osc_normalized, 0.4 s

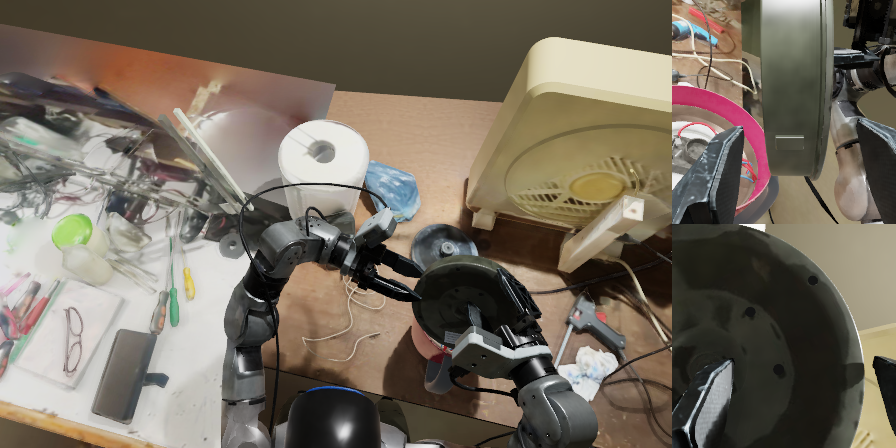R 222 -188 366, 91 29 -29, 38 -34 86, 67. L 242 -103 318, -37 -93 -6, -80 29 53, 52. Camera 41 2 937, 43 3 -90, 5 -100 0

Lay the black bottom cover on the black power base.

[0.000, 0.000, 0.000, 0.000, 0.000, 0.000, -0.21, -0.011, -0.027, -0.003, 0.000, 0.000, 0.000, -0.16]
